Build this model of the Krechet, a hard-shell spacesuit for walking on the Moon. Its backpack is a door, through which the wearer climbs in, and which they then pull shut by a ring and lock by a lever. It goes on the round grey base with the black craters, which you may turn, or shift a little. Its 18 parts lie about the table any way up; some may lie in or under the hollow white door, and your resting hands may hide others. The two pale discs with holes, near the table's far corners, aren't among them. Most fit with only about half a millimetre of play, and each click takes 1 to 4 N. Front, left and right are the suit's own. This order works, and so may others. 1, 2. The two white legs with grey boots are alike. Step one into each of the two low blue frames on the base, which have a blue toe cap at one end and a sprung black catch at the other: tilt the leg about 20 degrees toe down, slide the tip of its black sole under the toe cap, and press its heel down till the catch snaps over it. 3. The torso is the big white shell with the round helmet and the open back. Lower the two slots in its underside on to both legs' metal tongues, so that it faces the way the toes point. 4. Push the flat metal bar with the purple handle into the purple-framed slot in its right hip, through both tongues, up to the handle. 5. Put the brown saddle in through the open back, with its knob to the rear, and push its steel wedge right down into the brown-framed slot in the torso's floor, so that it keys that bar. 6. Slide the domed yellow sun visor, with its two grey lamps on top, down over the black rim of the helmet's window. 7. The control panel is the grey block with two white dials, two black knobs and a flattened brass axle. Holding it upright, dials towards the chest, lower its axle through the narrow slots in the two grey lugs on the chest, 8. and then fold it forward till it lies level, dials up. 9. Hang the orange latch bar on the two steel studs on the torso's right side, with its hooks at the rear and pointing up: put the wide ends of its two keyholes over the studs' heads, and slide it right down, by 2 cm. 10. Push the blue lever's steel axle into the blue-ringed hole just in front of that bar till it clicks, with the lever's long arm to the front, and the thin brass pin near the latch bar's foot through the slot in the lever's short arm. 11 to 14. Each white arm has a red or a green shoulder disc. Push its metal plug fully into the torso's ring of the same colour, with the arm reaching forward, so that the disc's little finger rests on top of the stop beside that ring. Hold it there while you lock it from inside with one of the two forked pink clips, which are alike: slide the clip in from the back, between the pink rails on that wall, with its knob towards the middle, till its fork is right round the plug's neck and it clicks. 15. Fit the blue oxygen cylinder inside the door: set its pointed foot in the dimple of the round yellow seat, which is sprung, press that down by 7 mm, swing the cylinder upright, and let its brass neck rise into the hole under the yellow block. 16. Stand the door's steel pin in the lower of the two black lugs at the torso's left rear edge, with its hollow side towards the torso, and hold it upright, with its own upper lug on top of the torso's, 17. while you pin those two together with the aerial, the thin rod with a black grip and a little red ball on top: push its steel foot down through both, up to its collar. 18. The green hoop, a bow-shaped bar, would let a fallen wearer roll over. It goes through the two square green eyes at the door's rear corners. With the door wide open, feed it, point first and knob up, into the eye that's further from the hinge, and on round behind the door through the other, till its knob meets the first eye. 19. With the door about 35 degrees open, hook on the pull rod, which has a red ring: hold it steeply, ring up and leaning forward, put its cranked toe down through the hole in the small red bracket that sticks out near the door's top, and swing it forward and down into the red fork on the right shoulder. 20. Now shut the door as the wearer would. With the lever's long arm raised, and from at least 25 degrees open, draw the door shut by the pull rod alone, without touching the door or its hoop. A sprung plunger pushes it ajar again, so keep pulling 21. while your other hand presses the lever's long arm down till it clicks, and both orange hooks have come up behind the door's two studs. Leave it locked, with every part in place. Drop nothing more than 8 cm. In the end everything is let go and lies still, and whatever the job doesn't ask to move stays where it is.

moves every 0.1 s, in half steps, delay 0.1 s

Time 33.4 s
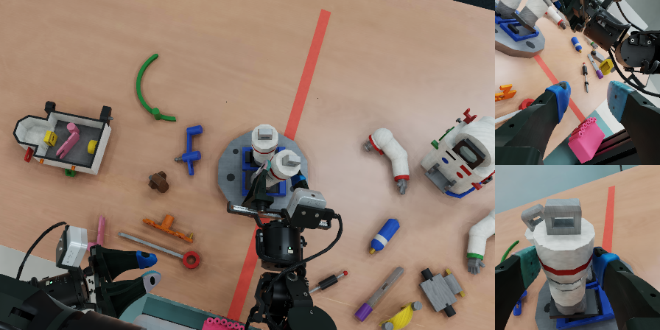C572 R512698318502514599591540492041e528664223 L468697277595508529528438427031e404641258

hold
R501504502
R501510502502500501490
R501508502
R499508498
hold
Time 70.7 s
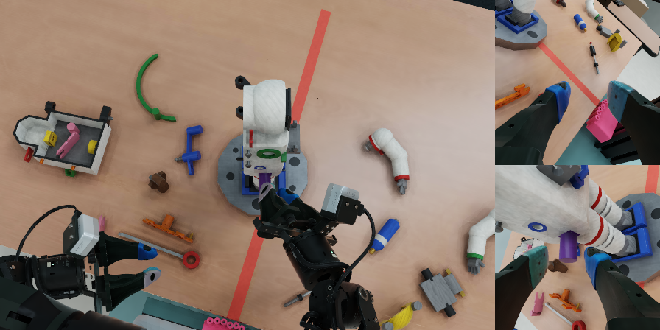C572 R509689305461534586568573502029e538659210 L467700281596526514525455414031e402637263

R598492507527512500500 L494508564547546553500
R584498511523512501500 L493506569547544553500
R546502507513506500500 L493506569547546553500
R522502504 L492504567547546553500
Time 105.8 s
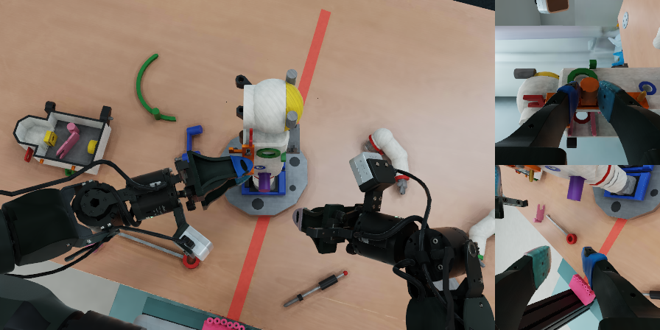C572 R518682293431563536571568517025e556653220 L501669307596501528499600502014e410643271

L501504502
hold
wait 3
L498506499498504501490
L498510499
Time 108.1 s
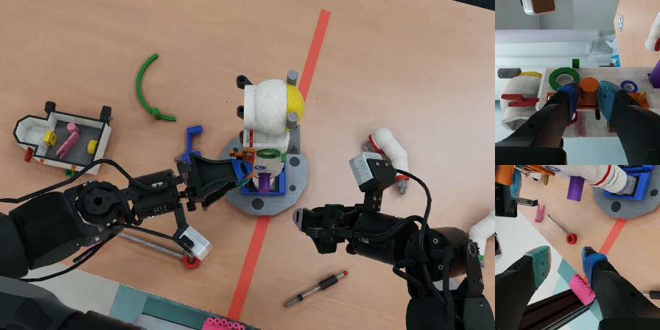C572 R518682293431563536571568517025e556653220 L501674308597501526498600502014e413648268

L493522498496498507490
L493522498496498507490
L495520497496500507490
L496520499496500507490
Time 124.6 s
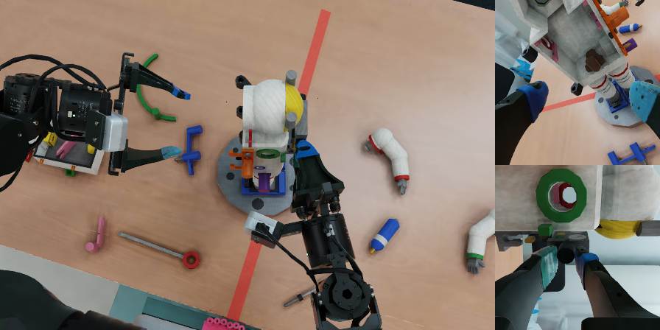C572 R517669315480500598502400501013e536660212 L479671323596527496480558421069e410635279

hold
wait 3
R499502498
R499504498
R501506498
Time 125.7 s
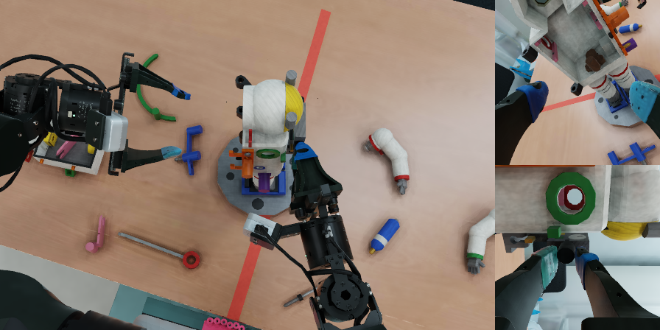C572 R517671314479500598502400501013e541659213 L479671323596527496480558421069e410635279

R498506501
R498510501
R498514501e515498508
R498516501e517496509
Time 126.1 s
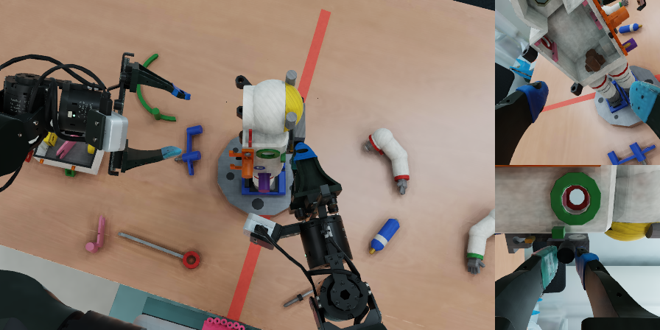C572 R517672315479500598502400500013e542659214 L479671323596527496480558421069e410635279

R498516499
R498514499
R499512498498498499490
R499510496
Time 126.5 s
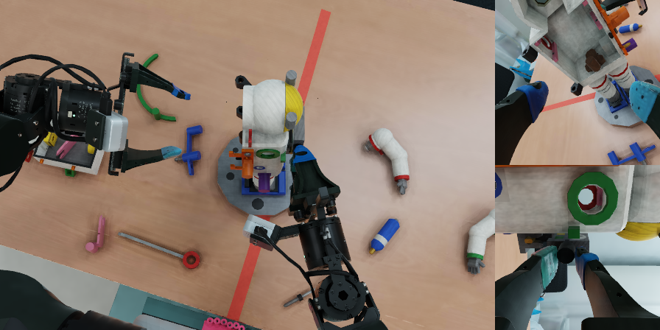C572 R517674315479500598502400501013e543659215 L479671323596527496480558421069e410635279

R499510496495500497490
R499514496495500497490e514494504
R499514496493500498490e516494506
R497514497495498497490
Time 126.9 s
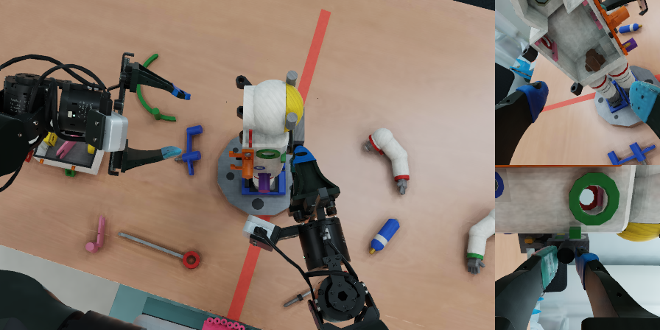C572 R517674315479500598501400501013e544658215 L479671323596527496480558421070e410635279

R499512496
R499512496
R499512496
R499512498
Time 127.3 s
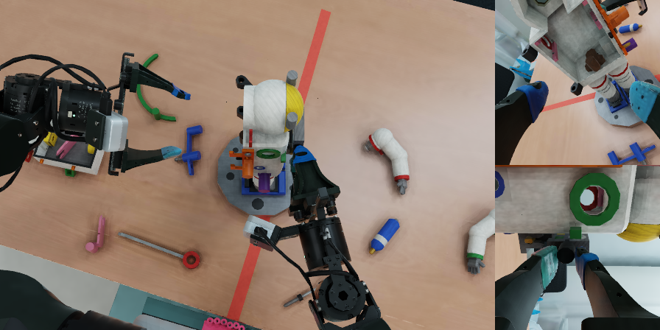C572 R517674315479500598501400501013e545658216 L479671323596527496480558421070e410635279

R499510498
R499508498
R499508498
R499508498
R500500500500500500490
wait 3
R504498501502500514490
R507496502503502530490
R509498502502502537490
R511500501503502539490
R513498502505502538490
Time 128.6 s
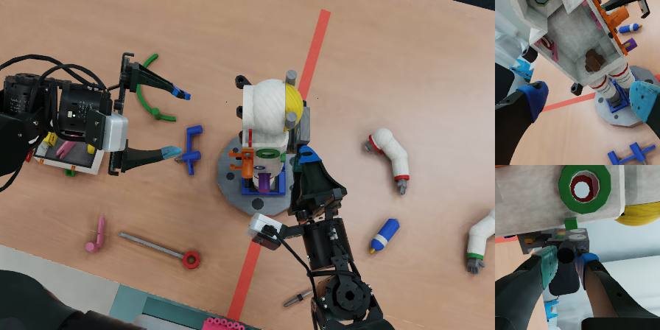C572 R519675315480496598520402500013e545658216 L479671323596527496480558421070e410635279

R513498502504502536490
R513498502504502536490
R511500503504502536490
R512500505504502536490e469512501
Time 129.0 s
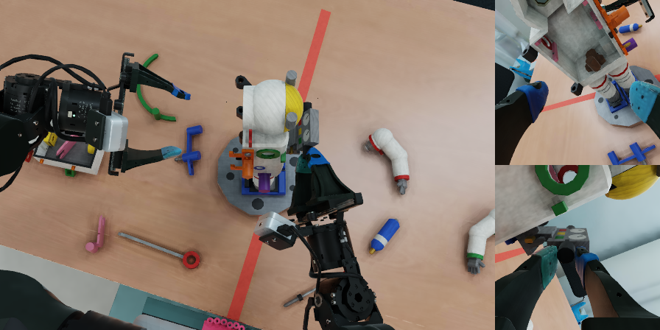C572 R521676314482489598548412500013e542659216 L479671323596527496480558421070e410635279

R512502505504502536490e465512500
R511504501503504539490
R511504501502504537490
R509506502504502536490
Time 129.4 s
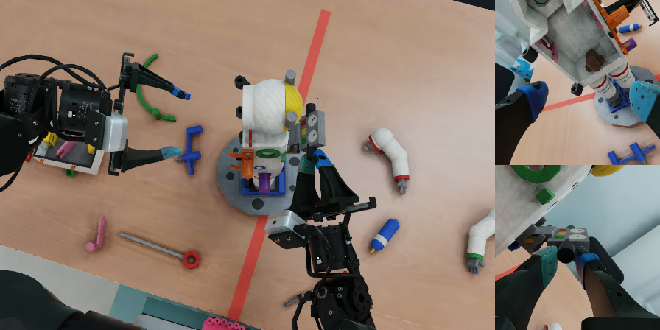C572 R522677315484485598567426500013e538661217 L479671323596527496480558421070e410635279

R509506502504504536490
R507506504504504534490
R507504502504502534490
R507506502502502535490
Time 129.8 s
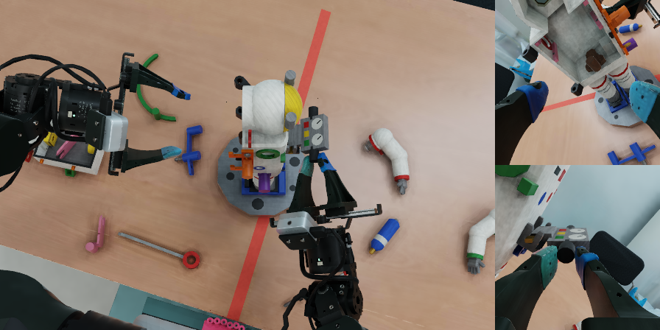C572 R523679314489480597585447499013e534662218 L479671323596527496480558421070e410635279

R507506504502504535490
R504506505502504537490
R505506503504504534490
R505506503504504534490
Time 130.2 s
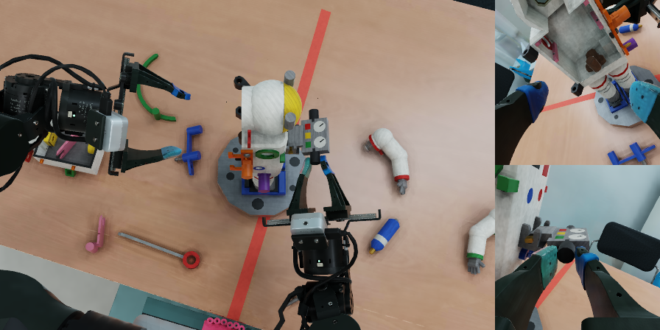C572 R524682314495477597597474499013e530663220 L479671323596527496480558421070e410635279

R504506505502504535490
R502506506502504535490
R503506503504504534490
R503502503504504520490
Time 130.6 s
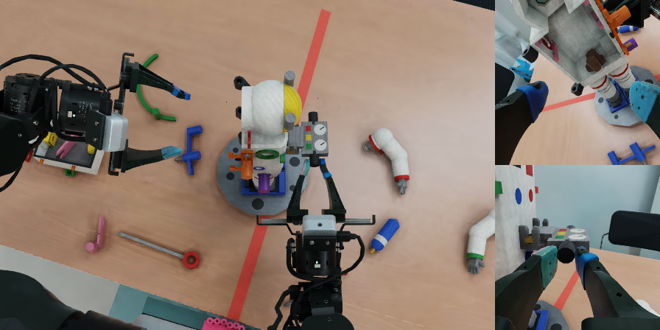C572 R524684314501475597600500499013e527664221 L479671323596527496480558421070e410635279

R504496505501504504490e506500505
R506494505e509500502
R501494504
R503494503
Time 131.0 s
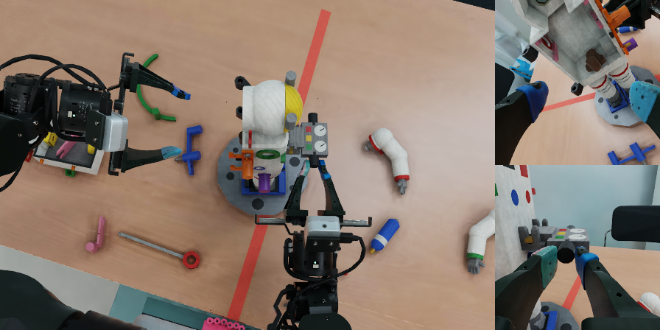C572 R524684314502475597600504498013e527664222 L479671323596527496480558421070e410635279

R504494505
R503494503
R501496502
hold
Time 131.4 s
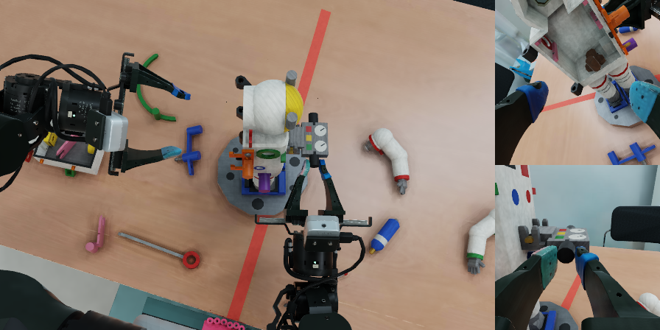C572 R524684314503476597600503498013e527664222 L479671323596527496480558421070e410635279

hold
hold
R502500499500500500514
R499502498500500500514
R499508467500500500511 L498524501479472506460
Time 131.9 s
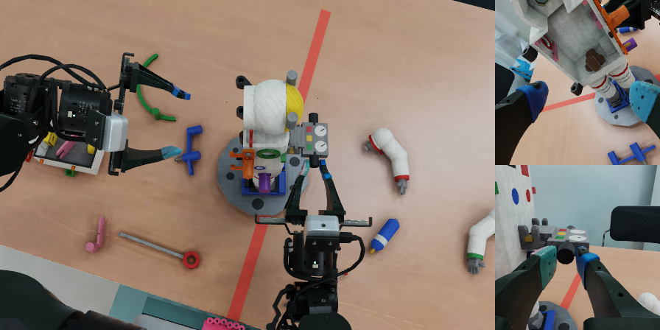C572 R524684314503476597600502498019e527664221 L479671323596527496480558421070e409635279

R498514438 L497548503456442513460
R490536422483480507500 L492566488444436516468
R484550425467462514500 L494564485444436516487
R483556428458448519500 L495560489446436516500
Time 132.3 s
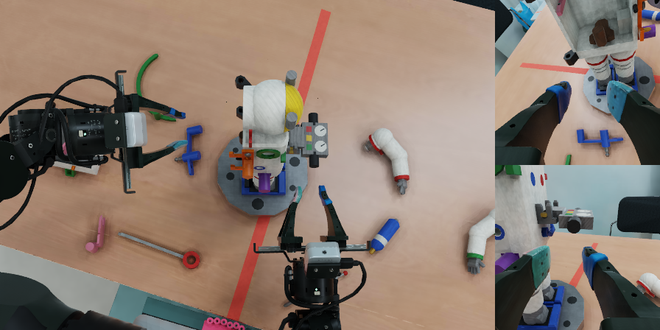C572 R522691302491487599599507510025e532661213 L477683324587541527517526405026e406636272

R475558430453440524500e578468469 L497558488446436516500
R482546445463452517500 L498558492448434515500
R486532460474466512500 L502556491448434513500
R492514481488484508500 L504556491447434511500
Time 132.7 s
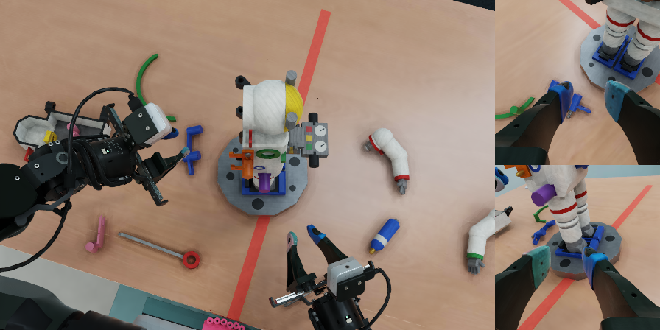C572 R517701290459510591589527537025e542656208 L475695323562565544560497420026e407640269

R501504496496494501500 L502556493447432511500
R503498503 L503556495448432513500
L502552499450432513500
L499554502448430513500
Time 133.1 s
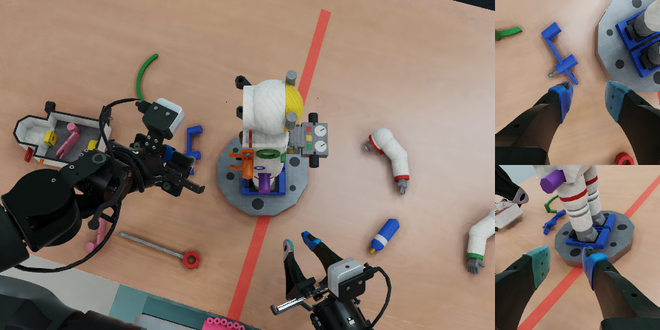C572 R517702290456512589588528539025e544656208 L474707321533586538591482462026e416649271

L496556501448430513500
L499542504460446512500
L499532502471462508500
L499516502487480504500e538520493
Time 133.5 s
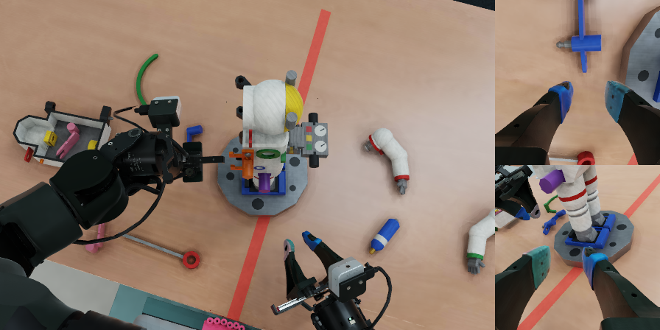C572 R517702290456512589588528539025e544656208 L474716322513597520599486504026e427655275

L501508498494492500500
L499504496
hold
hold
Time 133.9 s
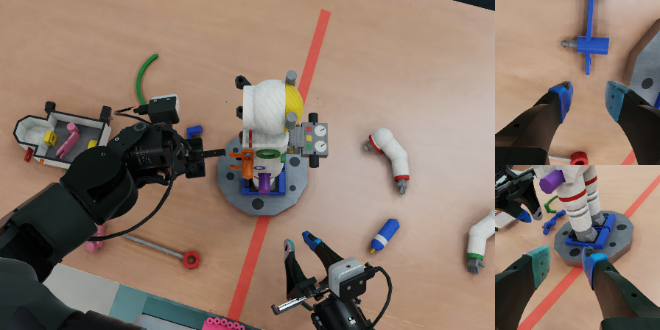C572 R517702290456512589588528539025e544656208 L474717322513598518599486508026e431657274

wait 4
L503520503
L506538507
L504546507
L503540510
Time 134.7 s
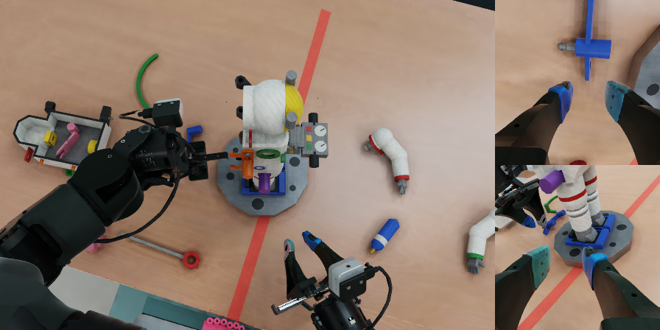C572 R517702290456512589588528539025e544656208 L475722322513598517599486508026e434658274

L502528508e527512492
L503518503e522510489
L502508499
L499506496
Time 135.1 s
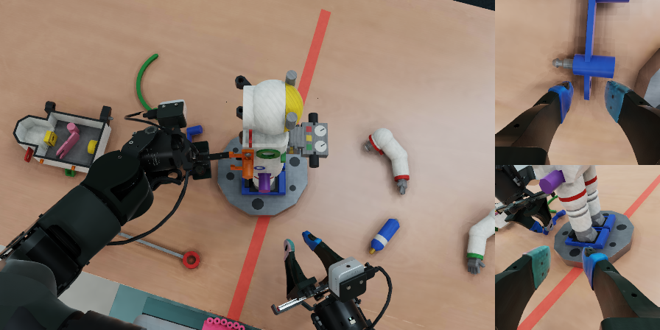C572 R517702290456512589588528539025e544656208 L475726324513598518599486508026e439659274

hold
hold
hold
hold
L500500500502500499475
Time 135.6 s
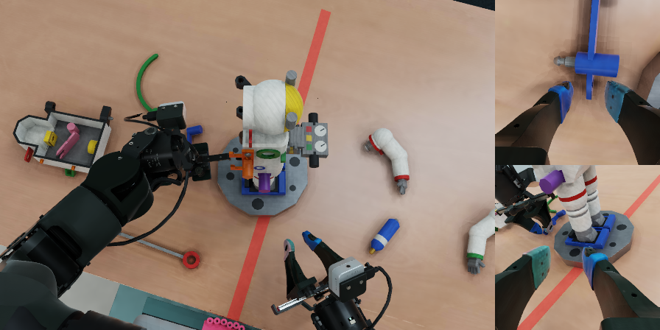C572 R517702290456512589588528539025e544656208 L475727323513598517599486508026e439659273

L500500500502500499475
L500500500500500500487
hold
hold
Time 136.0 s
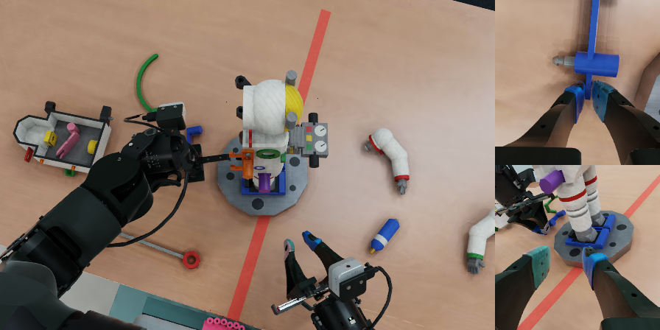C572 R517702290456512589588528539025e544656208 L475727323513598518599486508005e438659273

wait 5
R491488496519484478508 L498464501
R481476493538468453508 L498430499
R479472494544462443505 L481410491515528494497
R479472492544462443500 L465412473524554489497
R477468492544460445500 L454434449526570488497e397470439
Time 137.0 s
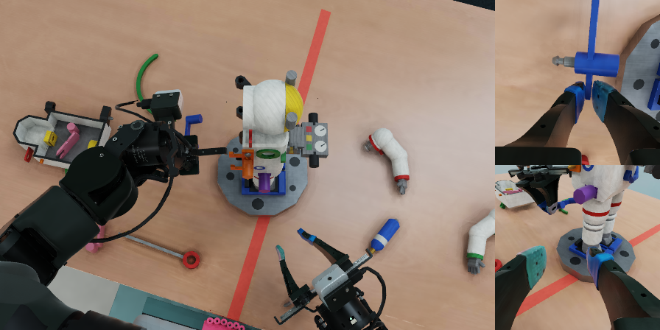C572 R514698288441507580579489560033e549654210 L474713322518596521598482495005e429657272

R476466495544460445500 L461448445527576486497e406460436
R477466494546460445500 L464462442527576486497
R476466495547460447500 L465466446528574488497
R477468494546460445500 L474472441527574486497
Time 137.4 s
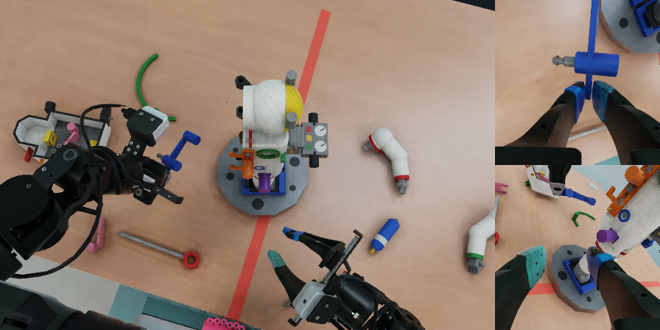C572 R509692286423512563546443568033e556651213 L467703313541588524579480442005e411648262

R476466495546460445500 L480476439527576486497
R476464495546460445500 L492482436526576488497
R476464495547460447500 L502482437526576488497
R476464495547460447500 L541484434525572486497
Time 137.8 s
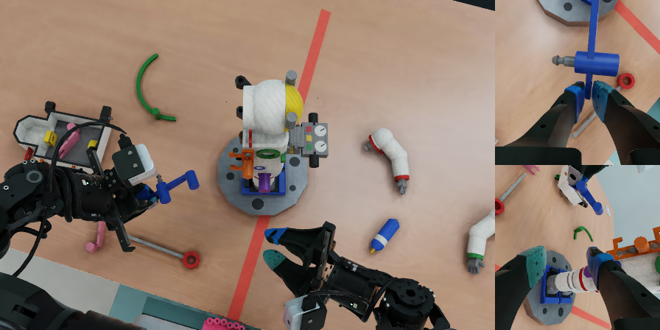C572 R505687284416529545498414551033e562646216 L465698302561578514534490407005e401636259

R475464493547460447500 L572486433523568487497
R480470495536468460500 L586488452511542488497
R484476496527478471500 L577490477504516493497e523532522
R491488498514490485500 L542494494e513512521
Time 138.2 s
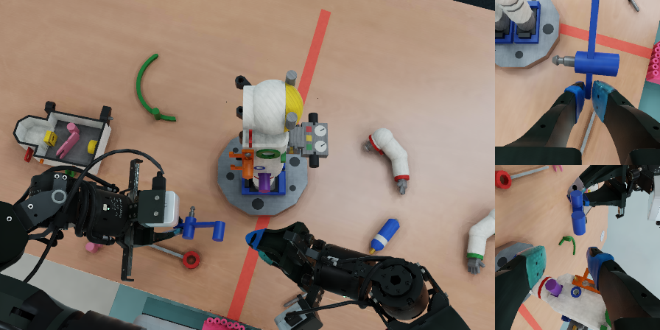C572 R501682283419547535457412519033e566642219 L478696291568573500497502400005e403639260

R496492499505496496500 L515496495
hold
hold
hold
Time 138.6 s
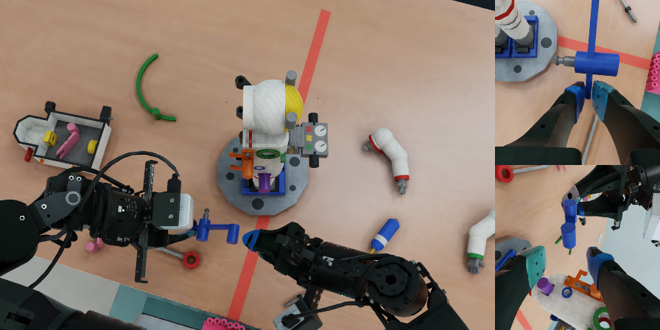C572 R501681283419547534455412516033e566642221 L480695291569573499496503400005e404640262

hold
R483512507
R467520516501498498500
R459520518
R464520519
R475516514
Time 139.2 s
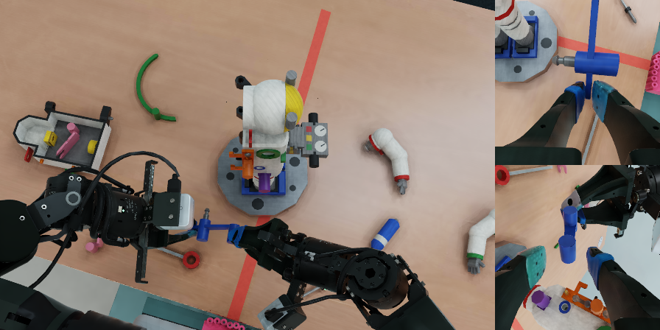C572 R495684285419548534454413515033e564646223 L480695291569573499496503400005e404640262

R482508509
R493504504500500500466
R497500503500500500466e505496509
R499500502500500500480e504496507
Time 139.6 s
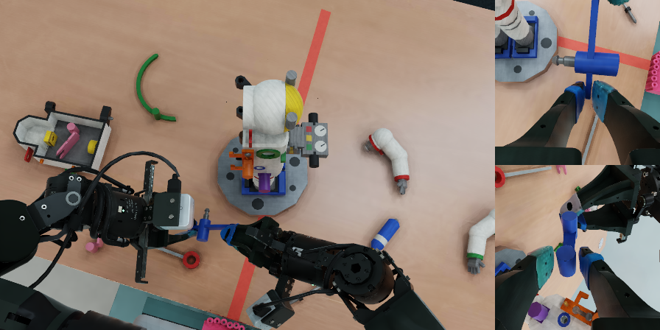C572 R492686287419549533454413515017e562648225 L480696291569573499496503400005e404640262

R499500502501502502486
R498500501501502502486
R499498502501502502486
R499498504
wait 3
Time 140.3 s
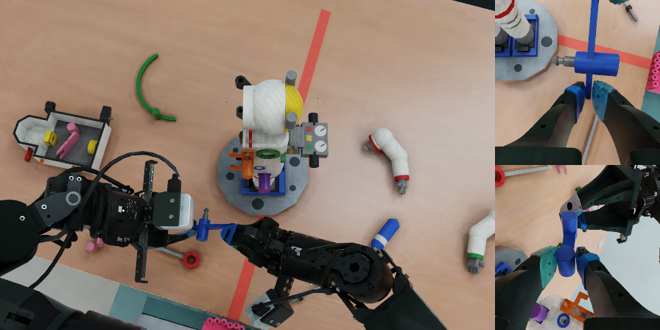C572 R492686287419549533453413515015e562648226 L480696291568573499496503400005e404640262

hold
L500500500500500500514
L500500500500500500514
R540500486496500499490 L477476499500500500511
R579500471492500500490 L452452501e461414518
